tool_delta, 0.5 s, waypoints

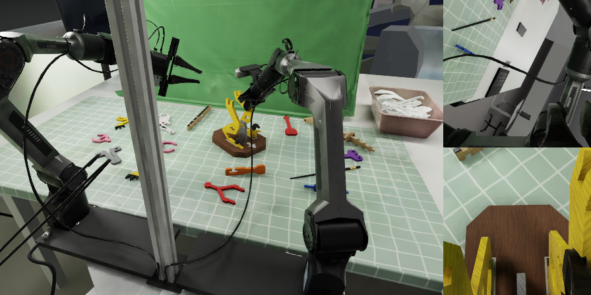R 90 401 900, -35 82 46, 80 0 60, 8. L -66 235 713, 95 32 6, 28 -89 36, 19. Camera 531, 0 54 84, 100 0 0

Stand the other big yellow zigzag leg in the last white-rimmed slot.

R501500503500502500492 L500500500501500500502
